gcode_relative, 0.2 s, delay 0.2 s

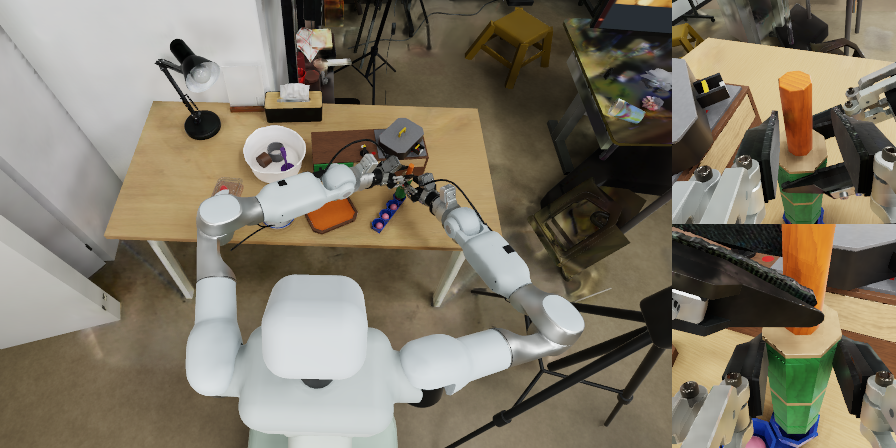R 672 -266 141, 82 44 -37, 47 -88 -1, 38. L 658 -266 193, 45 -79 -41, -88 -46 -8, 32. Camera -146 -24 1243, 50 -1 -87, 2 -100 2

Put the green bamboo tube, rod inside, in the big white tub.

T1 G91 G1 X0.2 Y0.2 Z0.9 A0.0 B0.0 C0.0 S0.0
T2 G91 G1 X-0.5 Y-0.3 Z-0.7 A0.0 B0.0 C0.0 S35.0
